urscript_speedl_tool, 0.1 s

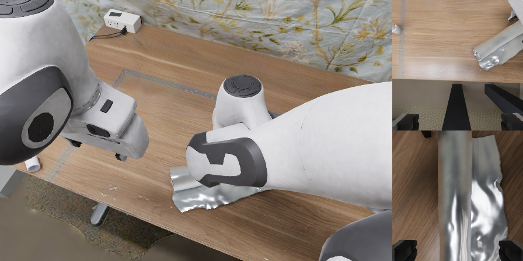R 78 676 348, -1 100 0, 23 0 -97, 78. L -178 453 253, 0 100 -3, 95 -1 -32, 78. Camera 773, 0 84 54, 100 0 0

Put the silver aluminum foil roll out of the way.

speedl(in_tool([0.002, 0.000, -0.004, 0.00, 0.00, 0.00]), a=5) # right
rq_move(0) # right
speedl(in_tool([0.000, 0.000, 0.000, 0.00, 0.00, 0.00]), a=5) # left
rq_move(0) # left
